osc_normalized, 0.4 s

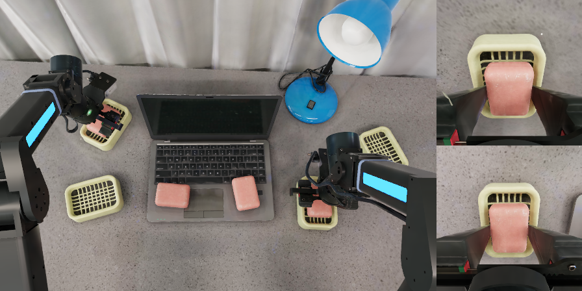R 315 -261 39, 0 0 -100, 7 100 0, 55. L 532 270 37, 20 -11 -97, 48 88 0, 55. Camera 152 -3 844, 36 -2 -93, -2 -100 2

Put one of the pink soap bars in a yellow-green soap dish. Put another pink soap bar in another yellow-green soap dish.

[0.000, 0.000, 0.000, 0.000, -0.002, -0.013, -0.68, -0.005, 0.000, -0.003, -0.006, 0.001, -0.003, -0.67]
